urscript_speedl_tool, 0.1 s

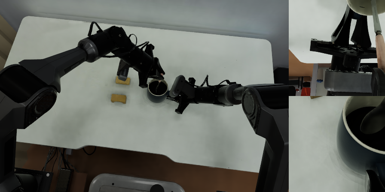R 105 786 280, -63 73 28, 42 1 91, 18. L 52 651 301, 63 76 -12, 16 2 99, 11. Camera 848, 0 94 33, 100 0 0

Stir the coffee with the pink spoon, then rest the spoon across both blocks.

speedl(in_tool([0.000, 0.000, 0.000, 0.00, 0.00, 0.00]), a=5) # right
rq_move(255) # right
speedl(in_tool([0.104, -0.026, 0.029, 0.00, 0.00, 0.00]), a=5) # left
rq_move(255) # left
